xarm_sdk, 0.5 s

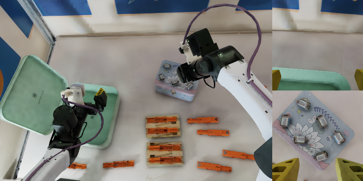R 432 -101 178, 41 19 -89, 41 -91 0, 43. L 362 271 166, 97 -12 -22, -9 -99 11, 93. Camera 11 7 856, 45 11 -89, 5 -99 -10
right.set_servo_cartesian([431.6, -101.4, 177.8, -179.9, -26.9, 24.2])
right.set_gripper_position(394)
left.set_servo_cartesian([361.9, 270.7, 166.4, 153.6, -75.6, 20.3])
left.set_gripper_position(850)

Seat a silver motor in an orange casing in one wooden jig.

right.set_servo_cartesian([428.3, -98.1, 176.2, -179.8, -25.7, 25.6])
right.set_gripper_position(383)
